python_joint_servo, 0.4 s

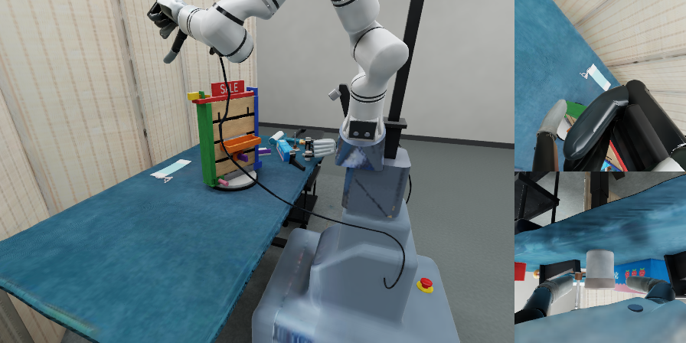R joints 2 -106 -28 -46 -94 103 -89, 227 -348 39, 72 -48 -49, 55 84 -1, 61, tips -4 83 135, -14 135 153, -15 87 76, -34 79 72, -51 80 66. L joints -58 -27 9 -93 82 78 0, 500 292 507, 64 -28 -72, 47 -60 65, 83, tips 5 73 141, 18 147 151, 21 87 84, 37 78 73, 54 80 67. Camera 1 906 486, 34 -85 -40, -93 -37 -1
right.servo_j([0.033, -1.845, -0.492, -0.795, -1.647, 1.798, -1.557])
right.gripper.move(0.061)
right.move_thumb(-0.004, 0.083, 0.135)
right.move_index(-0.014, 0.135, 0.153)
right.move_middle(-0.015, 0.087, 0.076)
right.move_ring(-0.034, 0.079, 0.072)
right.move_little(-0.051, 0.080, 0.066)
left.servo_j([-1.011, -0.464, 0.165, -1.617, 1.439, 1.370, 0.002])
left.gripper.move(0.083)
left.move_thumb(0.005, 0.073, 0.141)
left.move_index(0.018, 0.147, 0.151)
left.move_middle(0.021, 0.087, 0.084)
left.move_ring(0.037, 0.078, 0.073)
left.move_little(0.054, 0.080, 0.067)

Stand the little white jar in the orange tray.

right.servo_j([0.034, -1.852, -0.488, -0.773, -1.642, 1.794, -1.541])
right.gripper.move(0.000)
right.move_thumb(-0.003, 0.093, 0.125)
right.move_index(-0.015, 0.121, 0.151)
left.gripper.move(0.089)
left.move_thumb(0.005, 0.074, 0.141)
left.move_ring(0.037, 0.078, 0.072)
